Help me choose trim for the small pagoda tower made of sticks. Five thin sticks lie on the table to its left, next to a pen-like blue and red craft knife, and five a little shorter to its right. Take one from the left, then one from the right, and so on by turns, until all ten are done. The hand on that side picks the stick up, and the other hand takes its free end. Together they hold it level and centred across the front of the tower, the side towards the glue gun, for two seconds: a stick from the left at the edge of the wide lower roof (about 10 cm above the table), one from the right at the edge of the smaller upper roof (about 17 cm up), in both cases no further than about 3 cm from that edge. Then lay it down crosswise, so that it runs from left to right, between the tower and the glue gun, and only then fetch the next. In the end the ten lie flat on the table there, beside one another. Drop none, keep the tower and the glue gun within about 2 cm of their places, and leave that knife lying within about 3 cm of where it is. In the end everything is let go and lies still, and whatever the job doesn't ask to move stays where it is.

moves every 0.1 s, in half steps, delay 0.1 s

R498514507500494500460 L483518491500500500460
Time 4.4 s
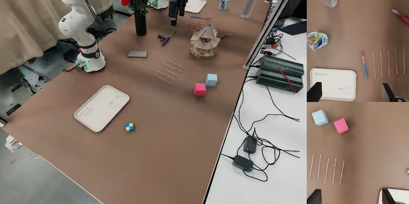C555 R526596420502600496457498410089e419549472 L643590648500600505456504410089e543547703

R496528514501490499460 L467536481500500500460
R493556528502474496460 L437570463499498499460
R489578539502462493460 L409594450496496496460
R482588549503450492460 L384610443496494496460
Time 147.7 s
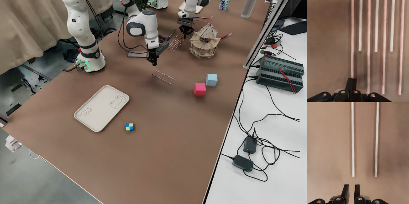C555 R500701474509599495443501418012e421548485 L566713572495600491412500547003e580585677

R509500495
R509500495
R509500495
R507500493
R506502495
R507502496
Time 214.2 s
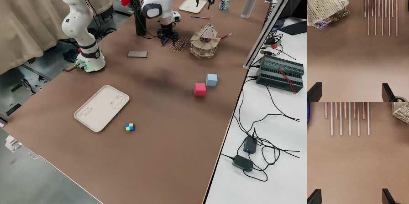C555 R526683503514599505587490452089e423549485 L596663591492599486412500548089e524551679

done
